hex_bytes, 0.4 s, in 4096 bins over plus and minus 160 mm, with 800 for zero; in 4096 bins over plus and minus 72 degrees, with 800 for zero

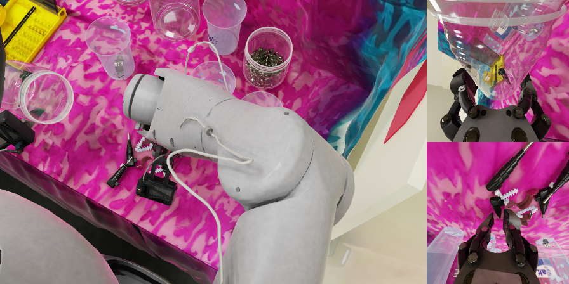R -82 930 294, 0 100 0, -95 0 31, 19. L -367 842 385, 40 10 91, 50 81 -31, 98. Camera 946, 0 95 32, 100 0 0

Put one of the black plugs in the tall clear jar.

802804826800800800D8C80080080080080080086E
